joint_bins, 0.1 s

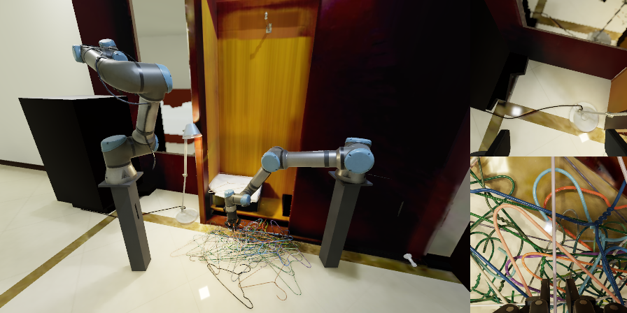R joints -209 12 48 -140 273 42, 192 10 119, -11 -14 -98, 32 -94 9, 18. L joints -45 -55 -109 -85 71 41, 380 710 1082, 49 0 -87, 1 -100 0, 88. Camera -946 46 1149, 93 -3 -35, -3 -100 1

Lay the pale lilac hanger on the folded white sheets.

128 130 126 128 128 128 52 128 128 128 128 128 128 255
